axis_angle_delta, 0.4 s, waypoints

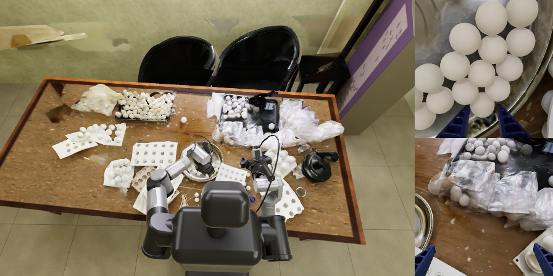R 442 -212 232, 82 13 -56, 17 -99 2, 103. L 394 49 31, -6 -17 -98, -38 -91 18, 30. Camera -90 9 1426, 48 3 -88, 1 -100 -2

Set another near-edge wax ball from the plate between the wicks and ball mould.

left position: -0.2 0.1 -0.8; rotation: 0.98 0.14 -0.11 0.1; gripper: 2.5
